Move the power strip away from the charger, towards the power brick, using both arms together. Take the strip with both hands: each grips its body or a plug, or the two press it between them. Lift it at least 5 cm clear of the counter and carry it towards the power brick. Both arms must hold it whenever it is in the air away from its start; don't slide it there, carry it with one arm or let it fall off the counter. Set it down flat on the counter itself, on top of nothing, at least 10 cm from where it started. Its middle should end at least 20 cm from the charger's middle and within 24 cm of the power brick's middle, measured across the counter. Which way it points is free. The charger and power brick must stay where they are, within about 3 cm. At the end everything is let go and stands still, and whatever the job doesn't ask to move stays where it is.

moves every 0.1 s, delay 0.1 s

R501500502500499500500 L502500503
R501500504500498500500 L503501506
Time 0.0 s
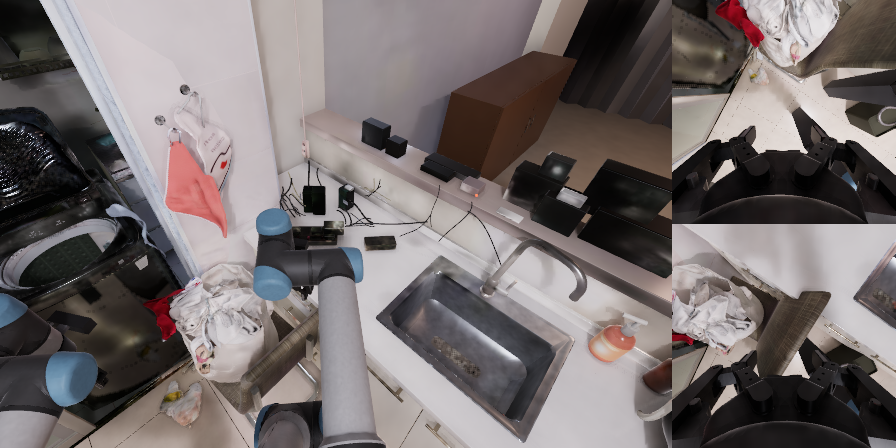C543 R466691377501600502597499477085 L356691318502600500598498479085

R506501515500493500500 L512502521502501499500
R510502525500487500500 L521504535503501499500
R515504540500480500500 L534506556505502498500
R519505551499474500500 L544507572506502498500
R522506560499470500500 L552508584507503498500
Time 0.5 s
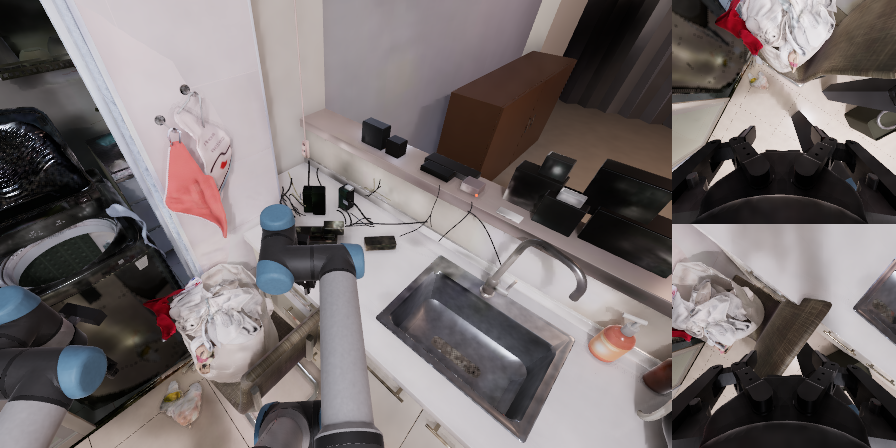C543 R468692382501600502599499487085 L361692326503600502598498478085

R525506565499467500500 L556509592508503498500
R526507568499466500500 L559510596508503498500
R526507569499465500500 L560510598508503497500
R526508570499465500500 L561510598508503497500
R526508570500465500500 L561510598508503497500
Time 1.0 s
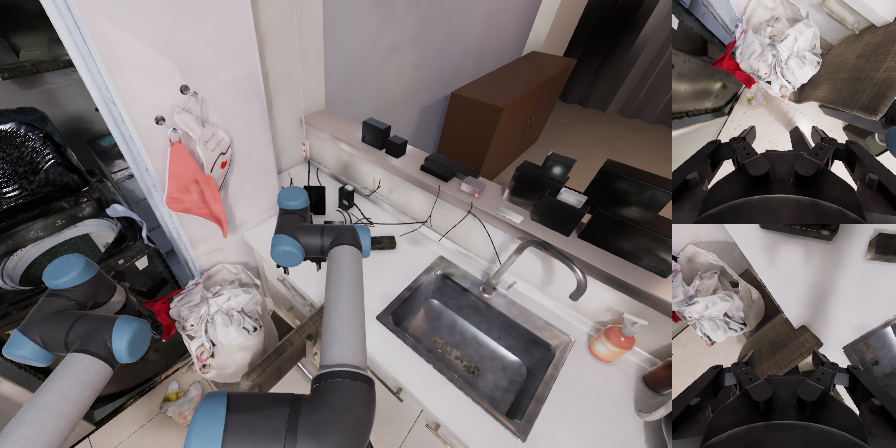C543 R474693399500600502599499517085 L374694351504599510597498475085

R526509571500465500500 L561510598509503497500
R526509571500465500500 L561511598509503497500
R526509571499465500500 L562511599509503497500
R526510571499465500500 L562511599508504497500
R525510570499465499495 L561511599508504498500
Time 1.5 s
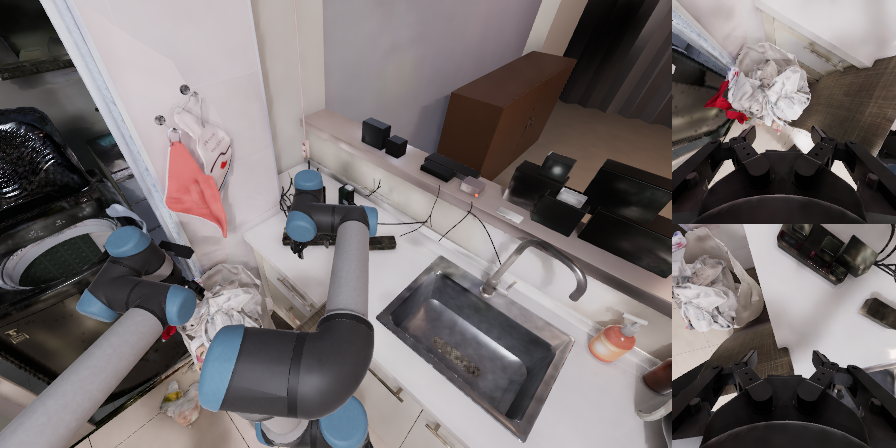C543 R482695423500600502584499554085 L394697383508598520596498472085

R525511570499465500495 L561512599508504498500
R525512570499465500493 L560512598508503498500
R524512571499465500490 L560513598509503498500
R524513571499465500494 L560514598509503497500
R523513571499465500500 L560515598509503497500
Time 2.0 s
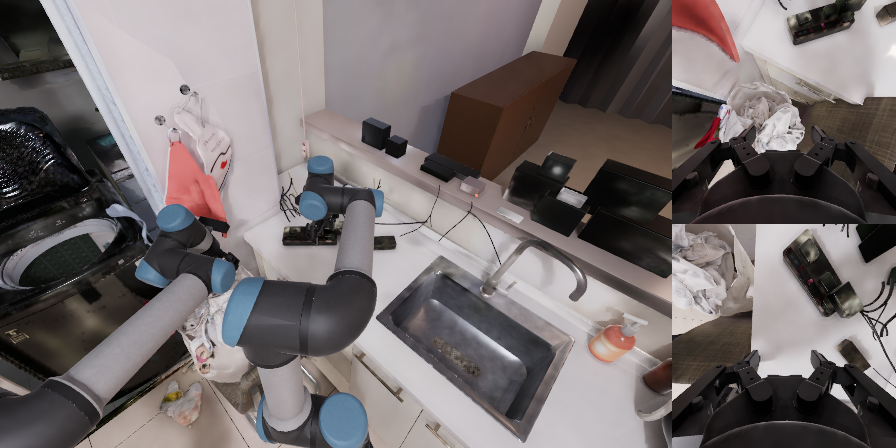C543 R489698444500600501559499581079 L411699413511595528595498468085

R523515570499464500495 L560516599508503497500
R522516570499464500500 L559518599508503497500
R522517570499464500500 L558520598508503498500
R521518570499465500500 L558523598508503498500
R520520569499468500500 L556527596508503498500
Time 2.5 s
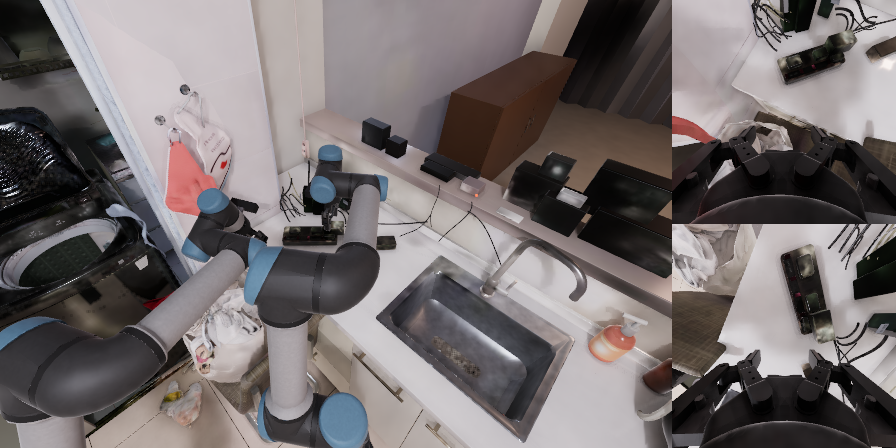C543 R495701465500600501525499597074 L428703444515592536594498465085

R518521568499471500500 L554530595508503498500
R515522562499480500500 L549533586508503498500
R513523556499487500500 L543535579507503498500
R509521545499493500500 L534533563506503498500
R507519536499497500500 L527530550504502499500
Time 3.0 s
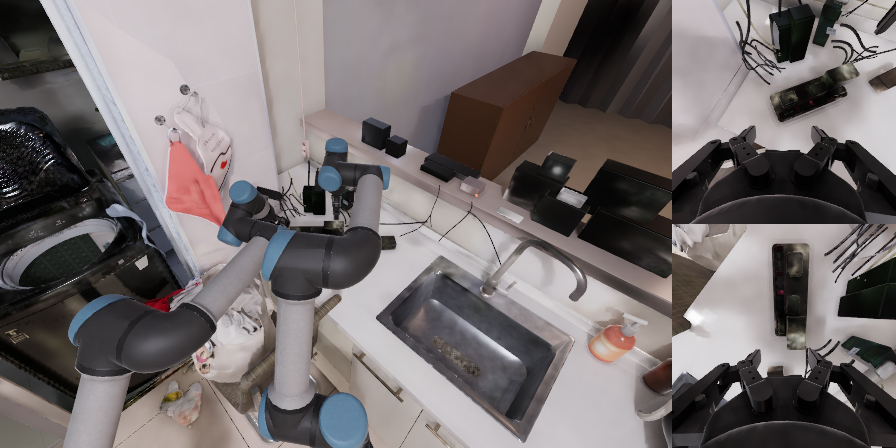C543 R499706485500600500499500600074 L443711471518588543593499462085

R505515524 L519523534503502499500
R503511516 L513517522
R502508509 L508512512
R501506504 L505509506
R501505502 L503507502
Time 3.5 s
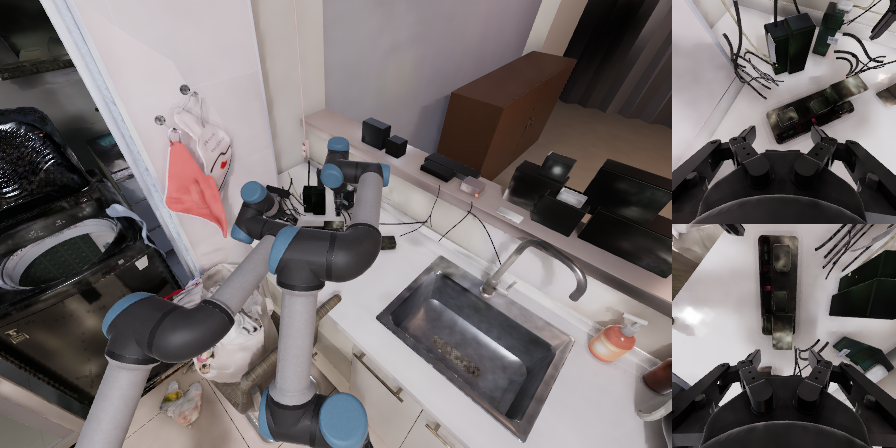C543 R500710493500600500497500600074 L448716482520586546592500461085

R501504500 L502505500
R501504500 L502505500
R500504499 L501504499
R500503499 L501504500
R500503499 L501504499
R501503499 L501504499
R501503499 L501504499
R501503499 L501504499
R500503499 L501504499
R500503499 L501504499
R500503499 L501504500
R500503499 L501503500
R500503499 L501503500
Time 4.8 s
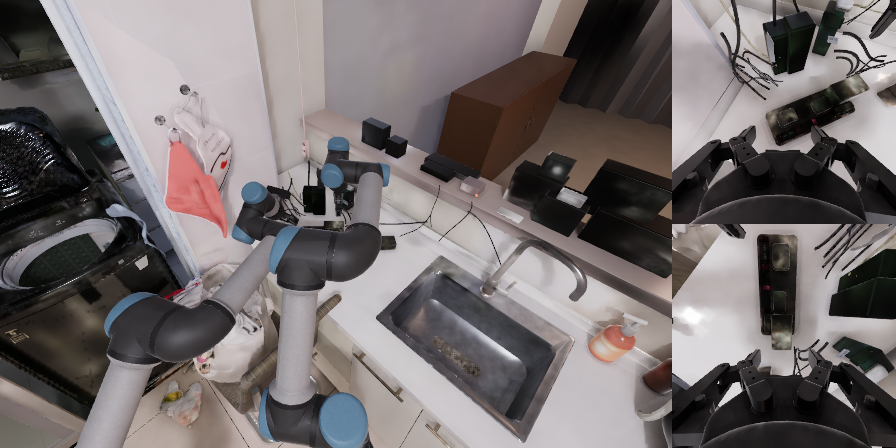C543 R500710493500600500497500600074 L449717482520586546592500460085

R500503499
R500502500
R500502500
hold
hold
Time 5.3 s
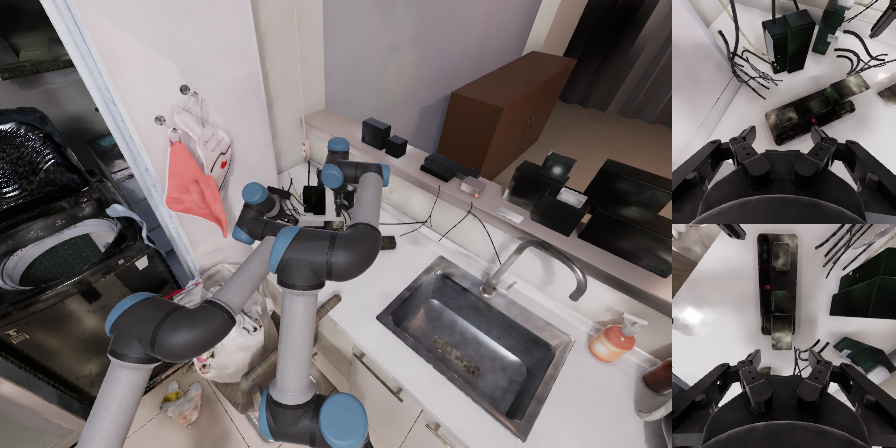C543 R500711493500600500497500600074 L449718482520587546592500460085

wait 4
R501502499 L501502501
R502506497 L503505501
R502518496 L506515506
R503528495 L509525510
R503537495 L511533515500501500500
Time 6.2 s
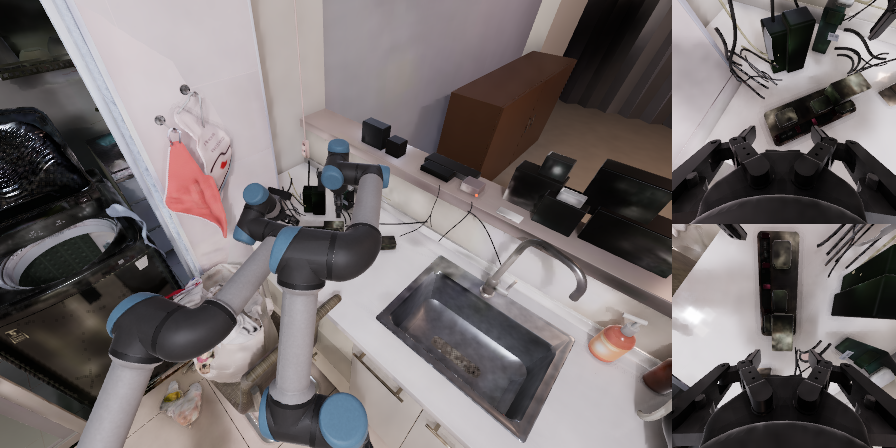C543 R500712493500600499497501600074 L449719482520587546592500460085

R503542496501501500500 L512538518
R503544497 L511539520
R502544497 L511538520
R502539498 L509532517
R501534498 L507527514
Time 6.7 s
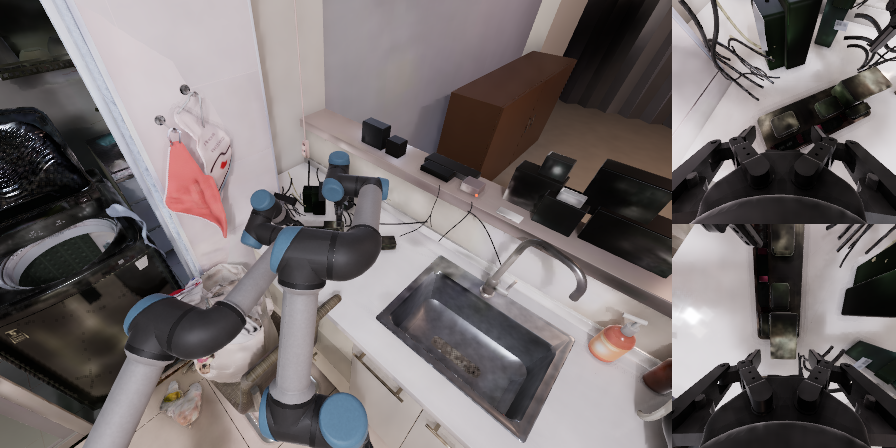C543 R501725492500600500497500600074 L453730488520587545592500460085

R501525499 L505519510
R501518499 L503513507
R501511499 L502508504
R501507499 L501504502
R501504499 L501502501
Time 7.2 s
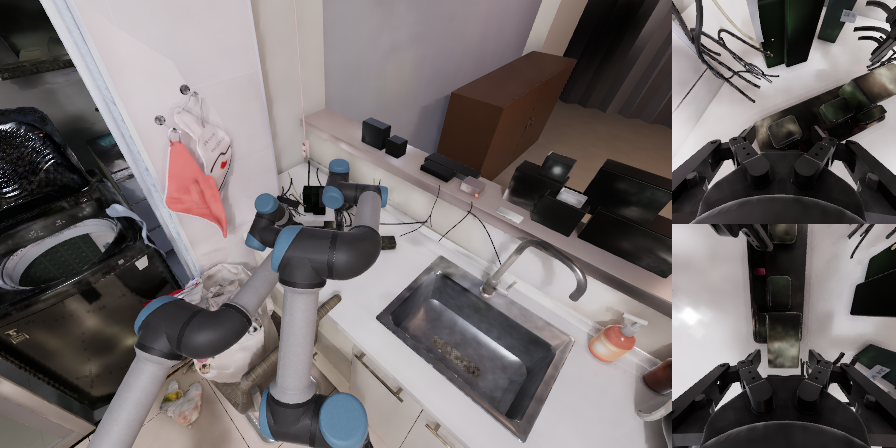C543 R501731492500600500497500600074 L454736491520587546591500460085

R501503499
R501503499
R501502499
hold
hold
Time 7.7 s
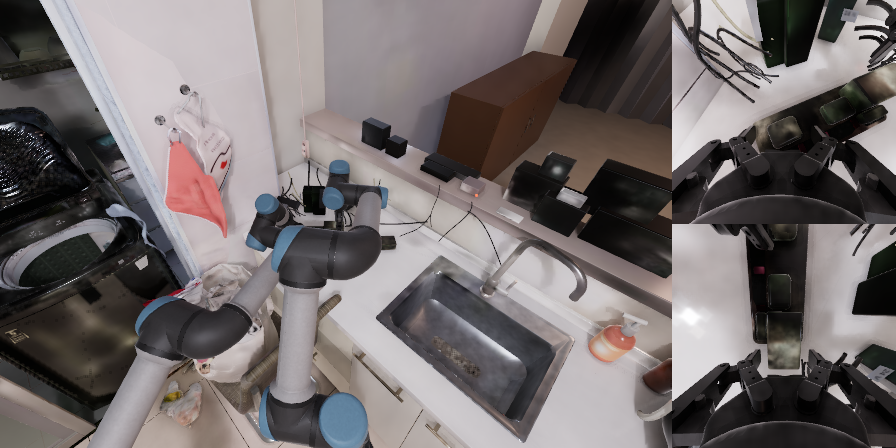C543 R501732492500600500498500600074 L454737491520587546591500460085

hold
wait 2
R499499500500501500460 L500500500500500500460
R499499500500501500460 L500500500500500500460
R499499500500500500460 L500500500500500500460
hold
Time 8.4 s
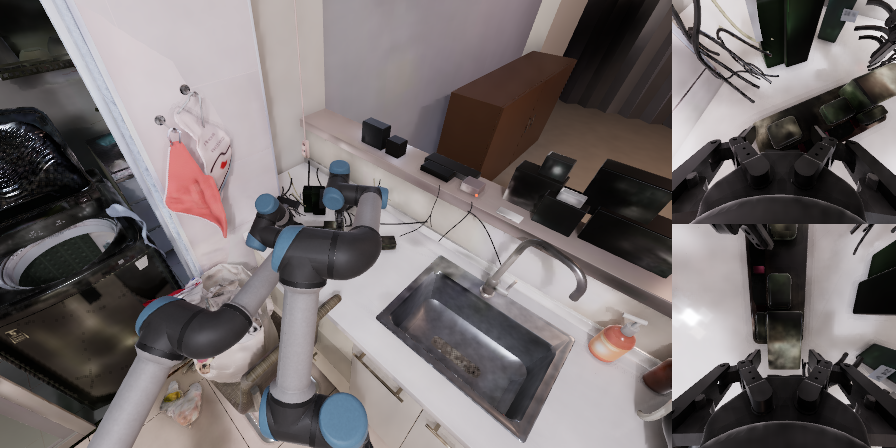C543 R501733492500600500499500600069 L454737491520587546591500460079

R500499500500500500460 L500500500500500500460
R500499500500500500460 L500500500500500500460
R500499500500500500460 L499500500500500500460
R500499500500500500460 L499500500500500500460
R500497500500500500460 L499497500500500500460
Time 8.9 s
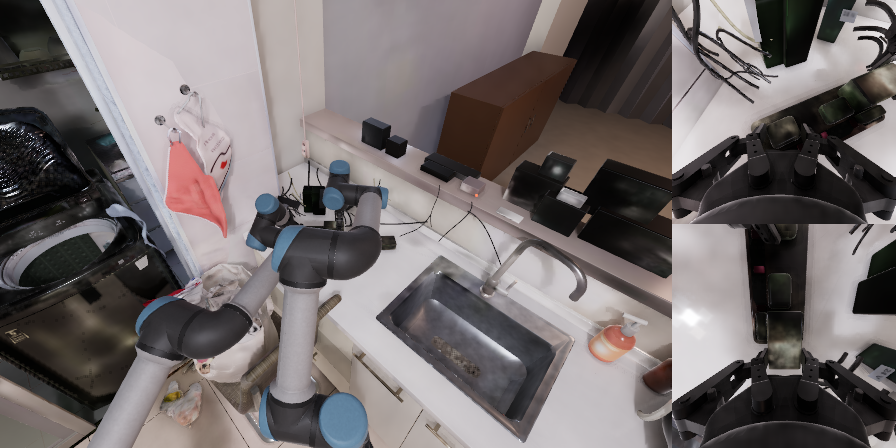C543 R501733492500600500499500600047 L455736491521587546591500459053

R500494500 L499495500
R500484499 L499485499
R500474499 L499474499
R499462497 L499463497
R499452496 L499453496
R499448494 L499449494
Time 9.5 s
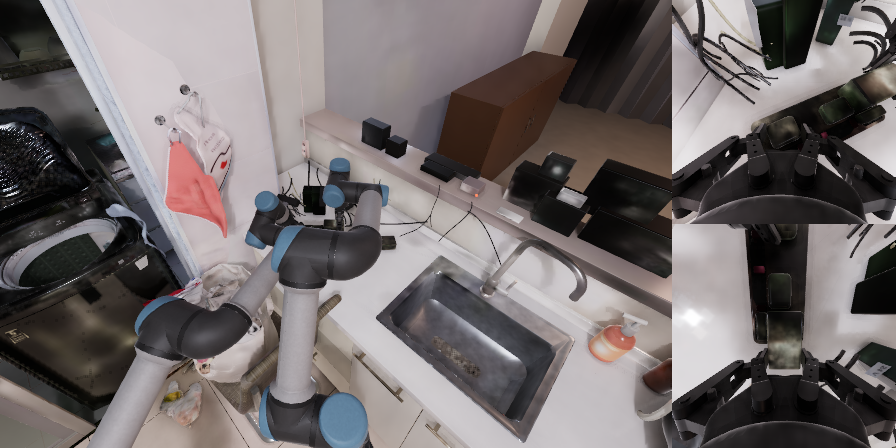C543 R501729491500600499499501600047 L455733490521587545591499459053

R499447493 L499448492
R500456493 L499457493
R500465494 L499465494
R500475497 L499475496
R500482498 L499482498
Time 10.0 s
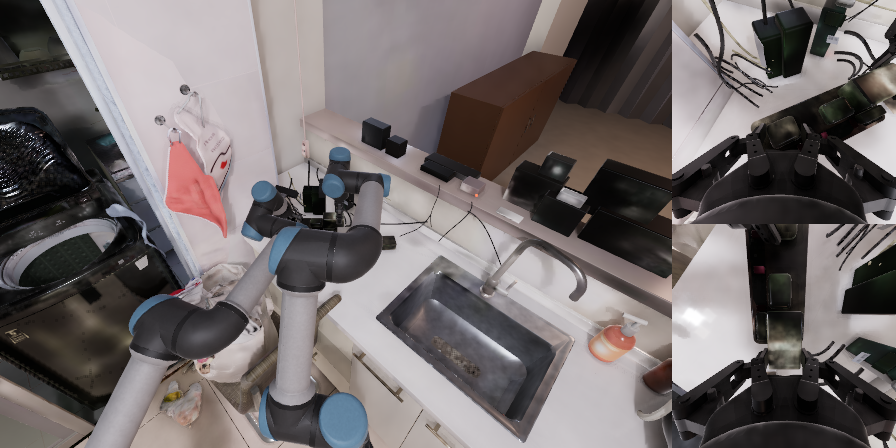C543 R501718489499600499499501600047 L455721488521587545591499459053

R500486500 L499487499
R500489500 L499490499
R500490501 L499491500
R500491501 L499492500
R500492501 L499492500
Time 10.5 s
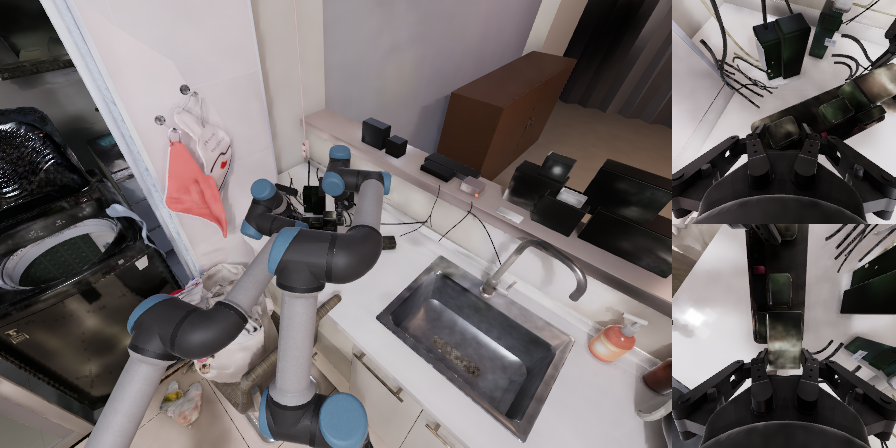C543 R501716489499600499499501600047 L455720488521587545591499459053

R500492501 L499492500
R500492501 L499493500
R500492501 L499493500
R500492501 L499493500
R500493501 L499493500
R500494501 L499495500
R500496501 L499496500
R500498500 L499498500
hold
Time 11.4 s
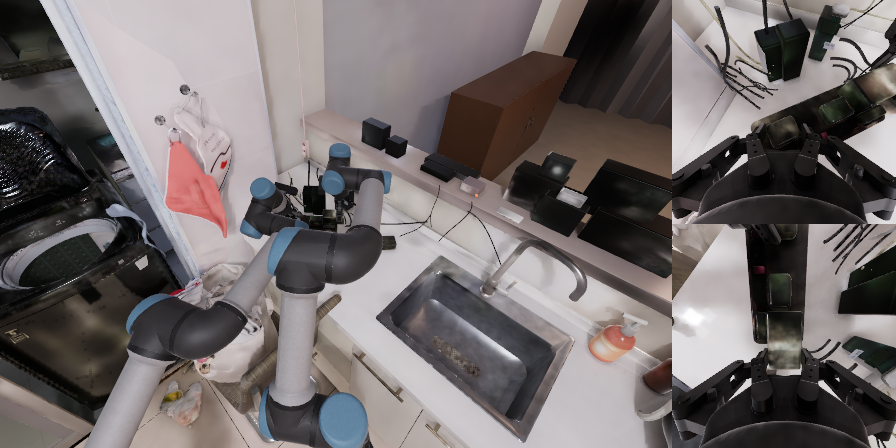C543 R501714489500600500499500600047 L455718488521587545591500459053

hold
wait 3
R502502498 L501501498
R503502495 L503502496
R512502483500502499490 L511502487500502501490
R520502472500504500490 L520501478500504500490
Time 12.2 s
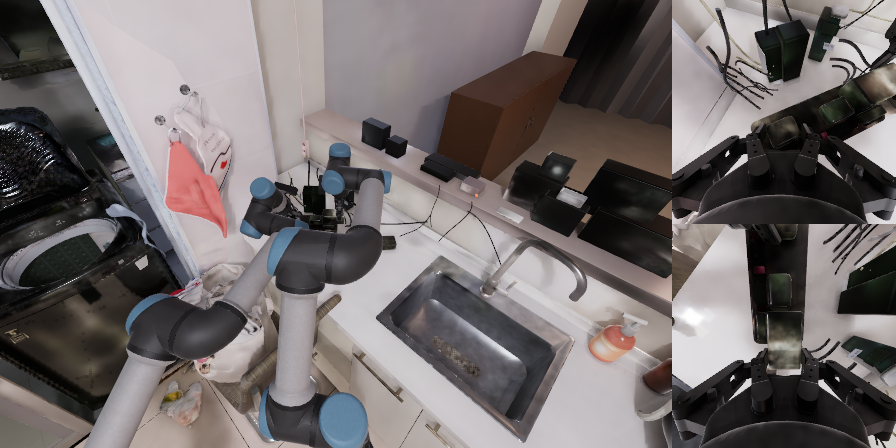C543 R502713488500600500499500600047 L455717488521587546591500459053

R529502459500505500490 L529501468500506500490
R535502450499507500490 L535501461500507500490
R539502444499507500490 L539502456500508500490
R541503441499508500490 L541502453500508500490
R542504439500508500490 L543503452500508500490
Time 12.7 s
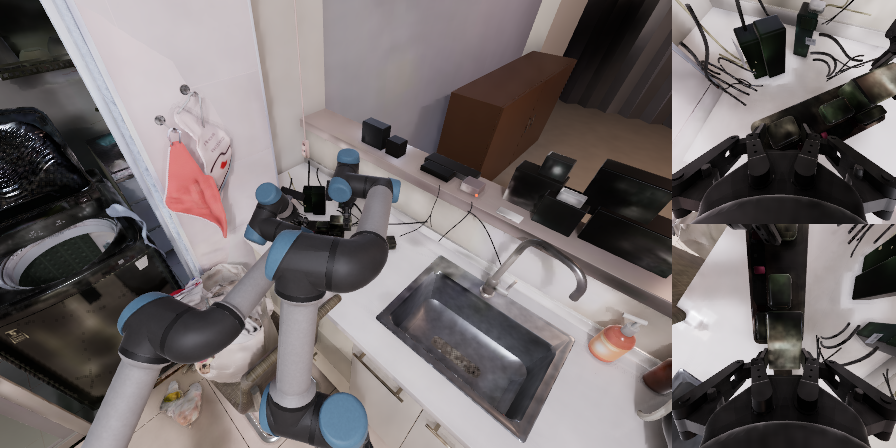C543 R509713479500600500503500600047 L462717480523586545589500455053

R543505438500508500490 L543504451500508501490
R542509439500508500490 L543508451500508501490
R541513439500508500490 L542512452500508501490
R535527449500507500490 L536525460500507500490
R528538458499505500490 L529537467500506500490
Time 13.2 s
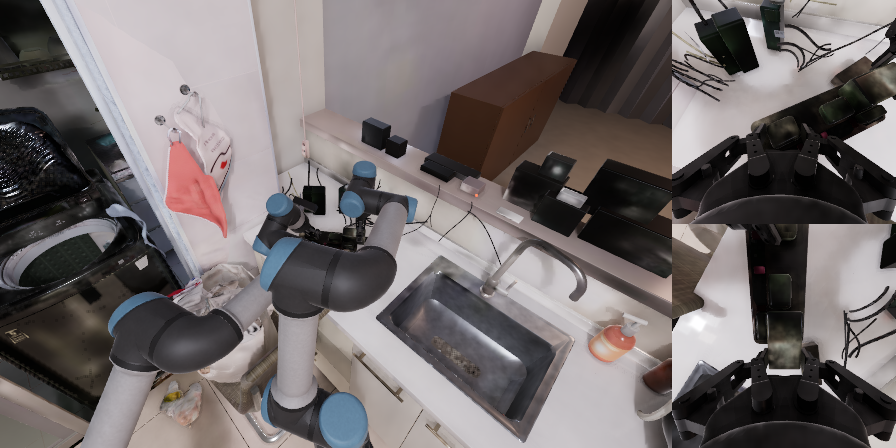C543 R521714461500600500511500599047 L475718466526586543586500448053

R519546471499504500490 L520545477500504500490
R512549482 L512548485
R507544489 L507543492
R504539494 L504537496
R502531496 L503529498
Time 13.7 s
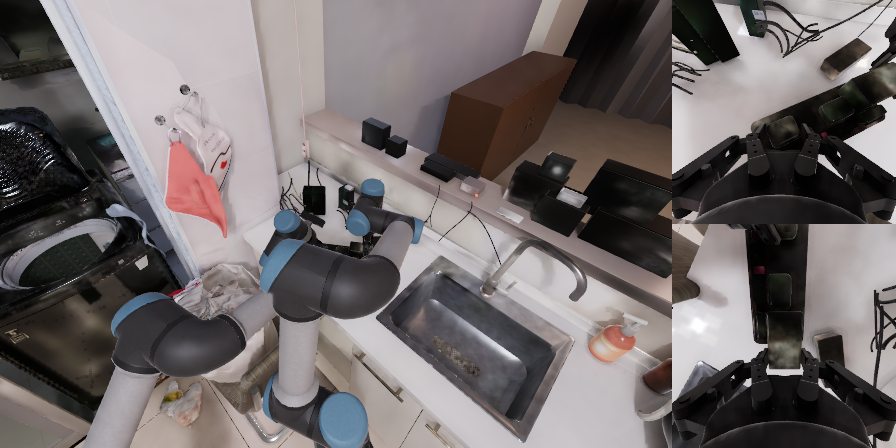C543 R528725451500600500516500599047 L482730458528586542583500445053

R502524498 L502523498
R501519498 L501517499
R501515498 L501514499
R501512499 L501511499
R501510499 L501509499
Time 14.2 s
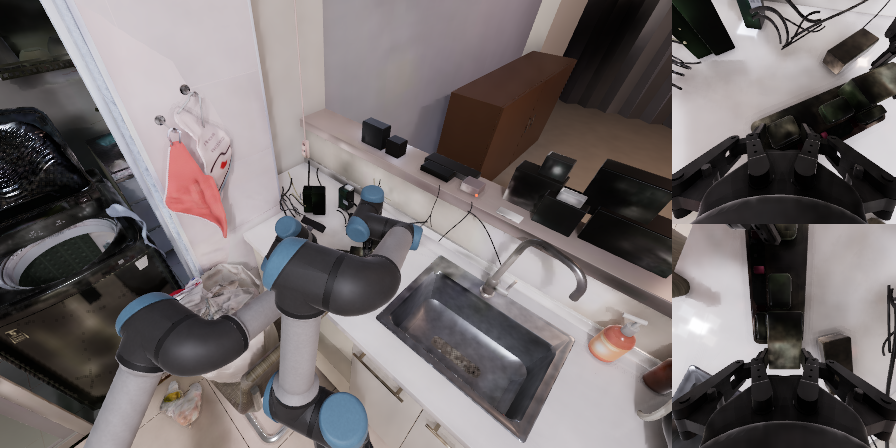C543 R529730451500600501516499599047 L482735458528586542583500444053

R501509499 L501508499
R501508499 L501507499
R501508499 L501507499
R501507499 L501506499
R501507499 L501506499
R501507499 L501506499
R501509499 L501508499
R501512499 L501511499
R501512499499500500523 L501511499499501500530
R501511499499500500523 L501510499499501500530
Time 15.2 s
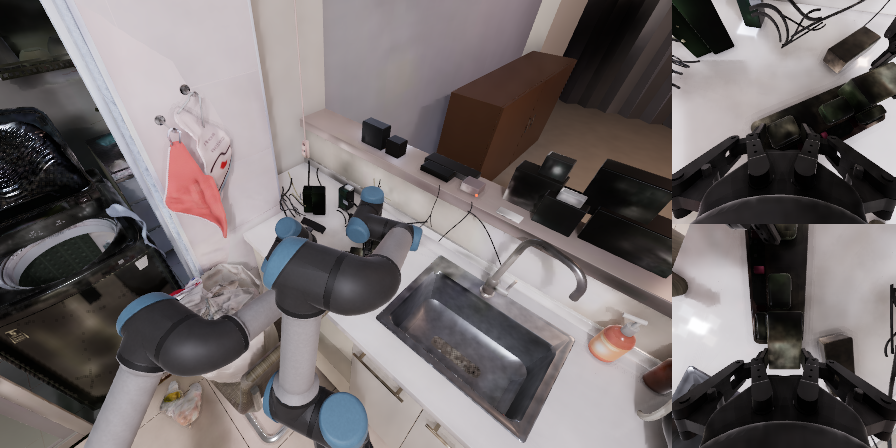C543 R529731451500600500516500599047 L482736458528586542583500444053

R501510499499500500523 L501509499499501500530
R501508499499500500523 L501507499499501500530
R501505499499500500521 L500505499499500501527
R500503498499500501508 L499503498499500501512
R500493498 L496494494
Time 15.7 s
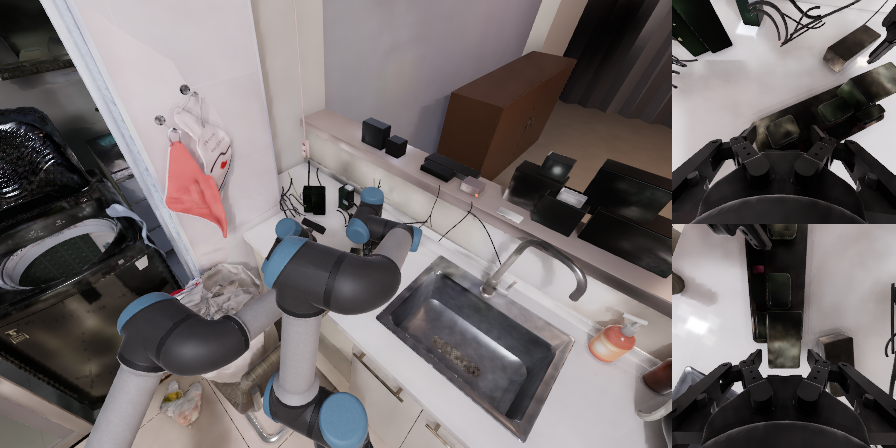C543 R529732451501600501516499599070 L482737458528586542583500444083

R500483498 L494484490
R500471498 L491473485
R500462498 L489465482
R499459498 L488463481
R499458498 L488462481
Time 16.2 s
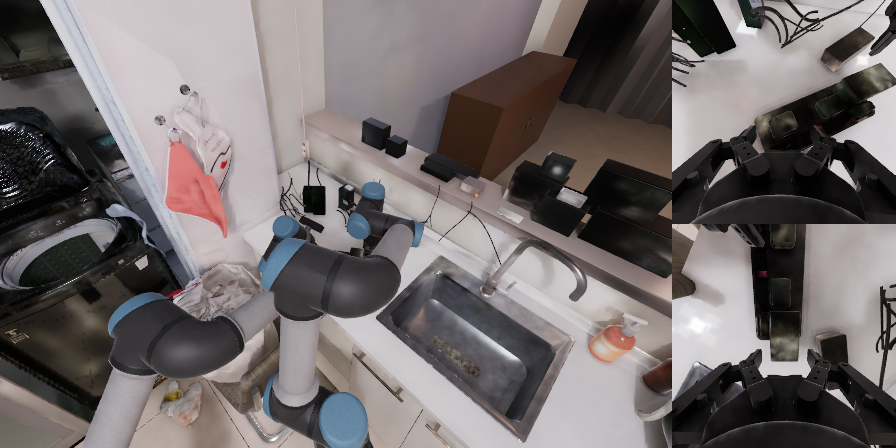C543 R529727451500600500515499599070 L481732455528587541583500444083

R499467499 L490470485
R499476499 L492477488
R500486499 L495486493
R500493499 L497492496
R500498499 L498496498
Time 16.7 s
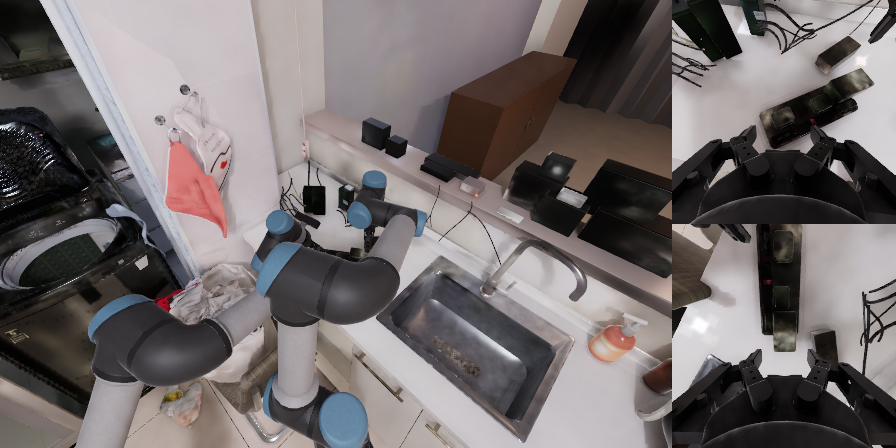C543 R529716450500600500515500599070 L478723450528587541583500444083

L498498499
R499502499
R499502499
R499502499
R500502500
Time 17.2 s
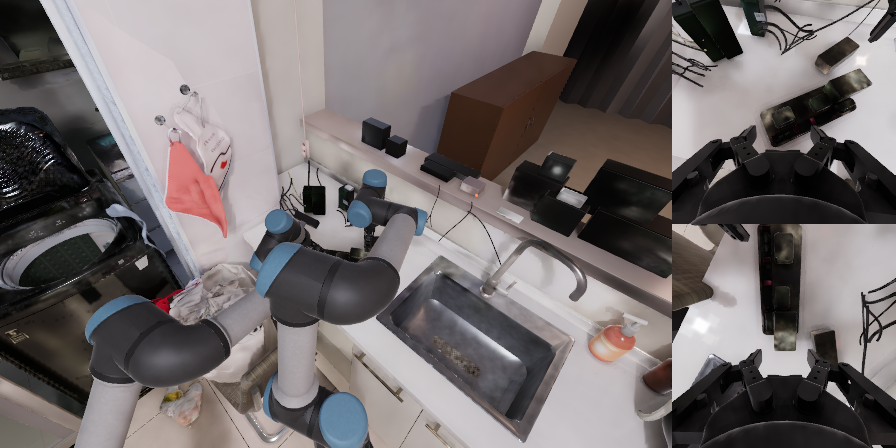C543 R529715450500600500515500599070 L477722450528587541583500444083

R500502500
R500502500
R500502500
R500502500
R500502500
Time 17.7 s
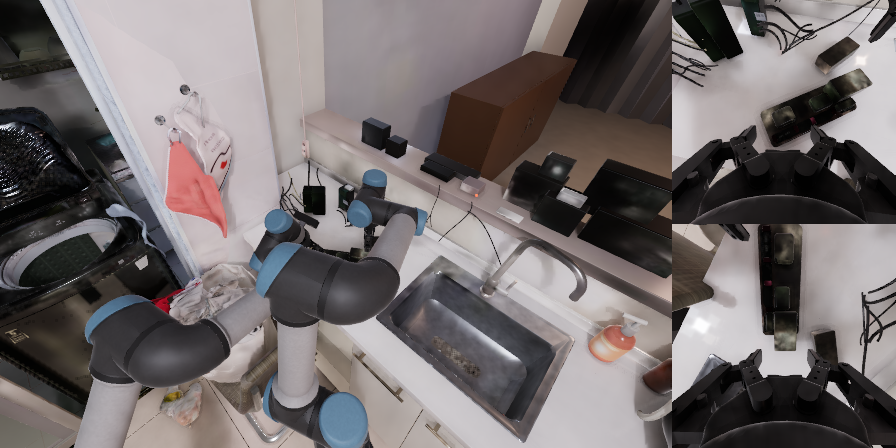C543 R529715450500600500515500599070 L477722450528587541583500444083

R500502500
R500502500
hold
hold
hold
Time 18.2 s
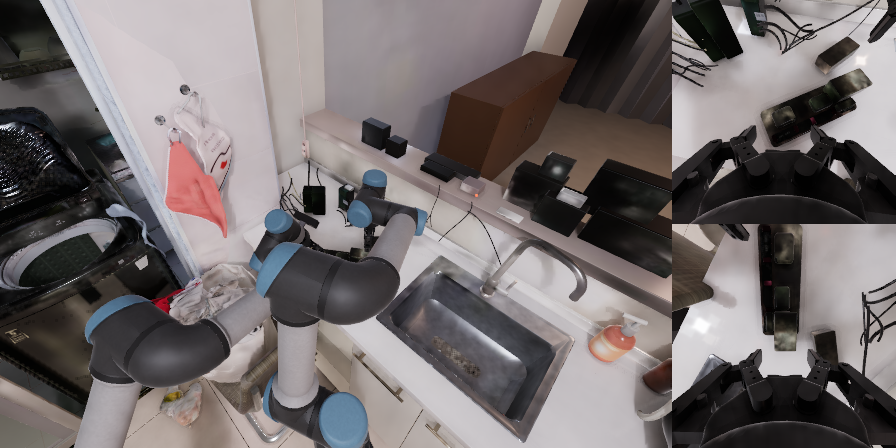C543 R529715450500600500515500599070 L477722450528587541583500444083

hold
hold
hold
hold
hold
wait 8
done
